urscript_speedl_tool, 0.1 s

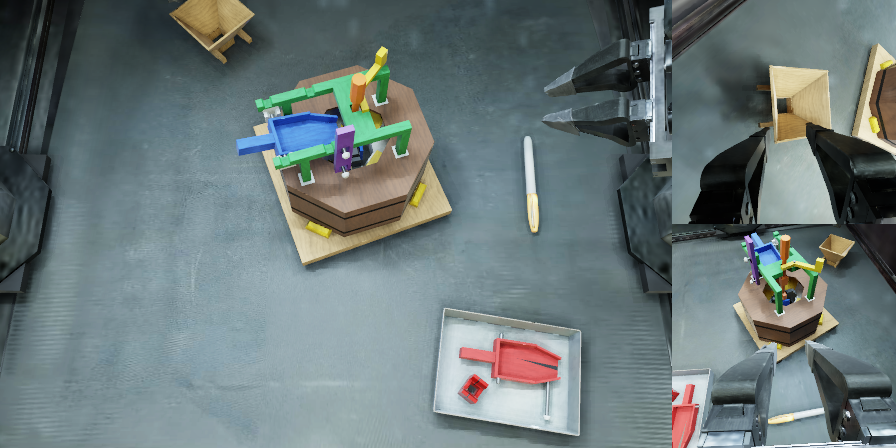R 207 485 289, -86 49 15, 18 1 98, 25. L -226 624 544, 63 77 5, 61 -46 -64, 32. Camera 722, 0 94 33, 100 0 0

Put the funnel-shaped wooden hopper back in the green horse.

speedl(in_tool([0.005, 0.003, 0.001, 0.00, 0.00, 0.00]), a=5) # right
rq_move(148) # right
speedl(in_tool([-0.009, -0.022, 0.027, -0.02, -0.03, -0.04]), a=5) # left
rq_move(124) # left
